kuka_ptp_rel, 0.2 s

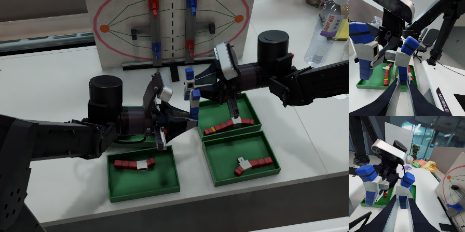R joints 22 104 54 37 -67 -26, 333 4 177, -1 100 -9, 98 2 20, 16. L joints -25 91 39 31 64 7, 267 15 149, 0 -99 -15, -97 -4 26, 16. Camera -148 109 715, 60 -8 -79, -14 -99 0

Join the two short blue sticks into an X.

R: GRIP(0.0)
L: PTP_REL {A1 -0.02, A2 0.02, A3 -0.06, A4 0.09, A5 -0.01, A6 -0.02}
L: GRIP(0.0)
